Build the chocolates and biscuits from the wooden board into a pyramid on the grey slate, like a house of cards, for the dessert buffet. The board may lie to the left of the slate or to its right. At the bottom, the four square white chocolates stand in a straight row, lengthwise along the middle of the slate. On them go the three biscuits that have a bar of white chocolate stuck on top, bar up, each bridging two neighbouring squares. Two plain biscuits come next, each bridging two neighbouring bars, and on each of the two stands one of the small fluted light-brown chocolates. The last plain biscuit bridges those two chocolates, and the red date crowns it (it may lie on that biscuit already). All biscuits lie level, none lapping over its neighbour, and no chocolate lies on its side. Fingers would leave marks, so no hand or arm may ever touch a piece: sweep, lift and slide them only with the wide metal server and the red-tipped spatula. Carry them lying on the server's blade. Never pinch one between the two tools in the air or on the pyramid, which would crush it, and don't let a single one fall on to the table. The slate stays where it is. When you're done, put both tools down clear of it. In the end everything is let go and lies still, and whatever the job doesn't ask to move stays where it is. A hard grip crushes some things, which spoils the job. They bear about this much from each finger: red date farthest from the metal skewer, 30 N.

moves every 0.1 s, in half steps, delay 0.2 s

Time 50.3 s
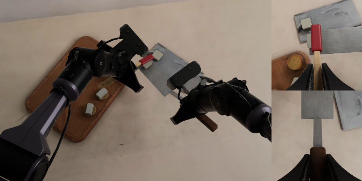C566 R537716333477593528578500563020 L501711356541582540562507422010

R559508540498484500490 L567510509505482491490
R568508547498480500490 L580510509506480487490
R552506535498484500490 L564510506505486491490
R546520534498486500490 L560530506503486490490
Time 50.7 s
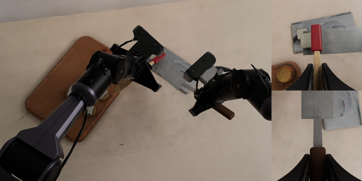C566 R545716339475593527572500569020 L509711357540580545569506428010

R548534535498486500490 L561550508501486492490
R550540535498488500490 L561556508499486492490
R533546523498492500490 L546564504499492496490
R517544512 L530560504498496500490
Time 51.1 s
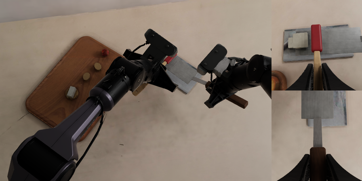C566 R555719346473593524565499576020 L519717357539578549576502436010

R505542507 L520554505498500502490
R505540505 L516548504
R506538501 L514540502500502502490
R506534499 L514532500
